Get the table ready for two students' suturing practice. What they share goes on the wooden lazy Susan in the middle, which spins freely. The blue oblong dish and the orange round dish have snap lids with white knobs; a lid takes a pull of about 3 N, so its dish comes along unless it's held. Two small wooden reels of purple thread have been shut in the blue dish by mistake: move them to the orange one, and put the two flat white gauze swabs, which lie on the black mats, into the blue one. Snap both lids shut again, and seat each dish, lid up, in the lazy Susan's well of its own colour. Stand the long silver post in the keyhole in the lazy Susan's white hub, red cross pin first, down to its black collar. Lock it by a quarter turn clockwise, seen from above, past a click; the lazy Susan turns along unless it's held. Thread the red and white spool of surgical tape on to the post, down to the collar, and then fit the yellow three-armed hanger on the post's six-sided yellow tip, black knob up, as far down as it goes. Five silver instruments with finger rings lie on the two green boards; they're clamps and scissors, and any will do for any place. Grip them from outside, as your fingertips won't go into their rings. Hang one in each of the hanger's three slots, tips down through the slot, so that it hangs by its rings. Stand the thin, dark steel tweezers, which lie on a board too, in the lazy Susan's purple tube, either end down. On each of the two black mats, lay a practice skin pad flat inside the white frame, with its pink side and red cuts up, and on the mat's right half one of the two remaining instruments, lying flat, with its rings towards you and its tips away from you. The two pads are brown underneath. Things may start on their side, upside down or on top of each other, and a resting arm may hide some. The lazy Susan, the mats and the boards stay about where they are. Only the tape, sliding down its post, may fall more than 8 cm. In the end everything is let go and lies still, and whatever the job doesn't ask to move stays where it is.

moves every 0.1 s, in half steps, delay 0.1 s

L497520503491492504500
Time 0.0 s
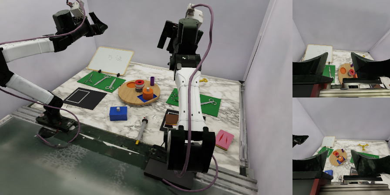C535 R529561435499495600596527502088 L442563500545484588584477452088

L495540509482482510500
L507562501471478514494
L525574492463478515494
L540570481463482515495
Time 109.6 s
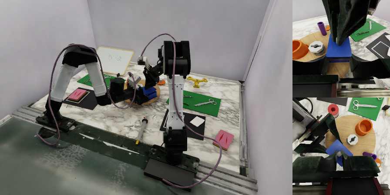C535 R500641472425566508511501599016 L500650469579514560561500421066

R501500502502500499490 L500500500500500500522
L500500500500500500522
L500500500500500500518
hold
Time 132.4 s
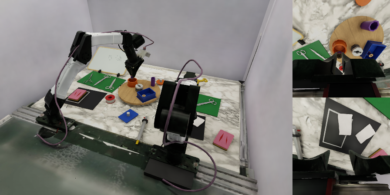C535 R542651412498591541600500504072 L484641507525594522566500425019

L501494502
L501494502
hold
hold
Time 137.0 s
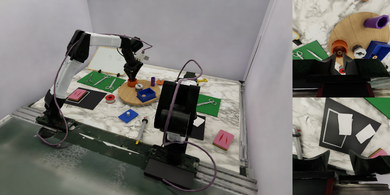C535 R542651411498591541600500504072 L482646506525594523566500425026

L486466488496500506500
L494450492
L501440491499498503500
L516422480504498498500
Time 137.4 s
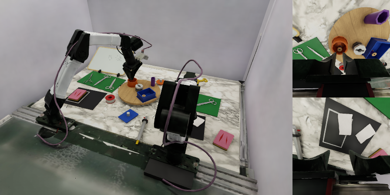C535 R542651411498591541600500504072 L480643504523595521566501425026

L530410468506498493500
L542434439506504493515
L550452416504508494515
L553460409506510493511
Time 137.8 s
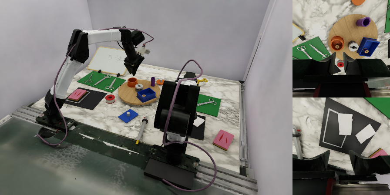C535 R542651411498591541600500504072 L485635501525594524567501425034

L548468408507510491500
L545478416506508489500
L549486421507508486500
L544486445507506486500
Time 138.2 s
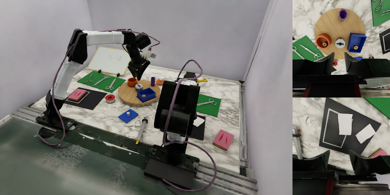C535 R542651411498591541600500504072 L492634487527594522562500421040

L538498445506506489500
L532508441505508491500
L528516436504508494500
L526508444504508494500
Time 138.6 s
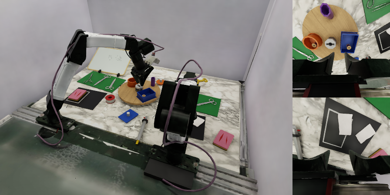C535 R542651411498591541600500504072 L496639477529594521559500419040

L524506458504506494489
L515508474504504494489
L508512482503502497491
L506512482502504499500
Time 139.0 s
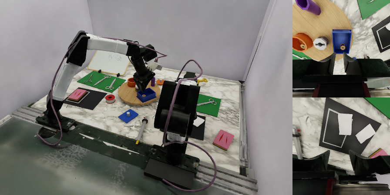C535 R542651411498591541600500504072 L498644471528594519556500417030

L509506481
L509506481
L506508484502504499500
L504510488
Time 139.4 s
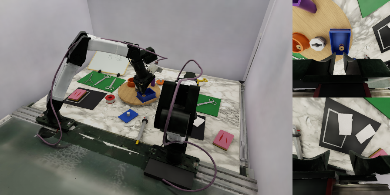C535 R542651411498591541600500504072 L498646469528594519555500417029

L505506491503502501500
L506500493
L503496492502502499500
L503496492
